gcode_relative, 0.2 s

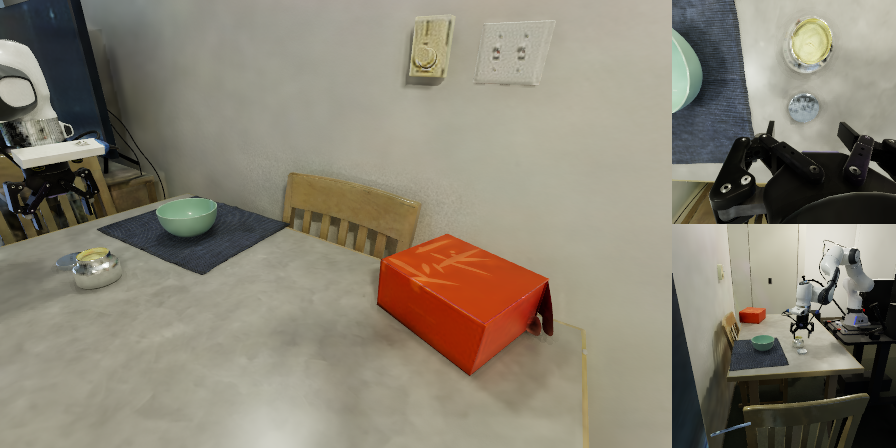R 543 402 102, 1 -2 -100, -100 0 -1, 87. Camera 313 -445 414, 77 49 -41, 55 -83 3

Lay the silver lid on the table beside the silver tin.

G91 G1 X-0.4 Y-0.3 Z-1.8
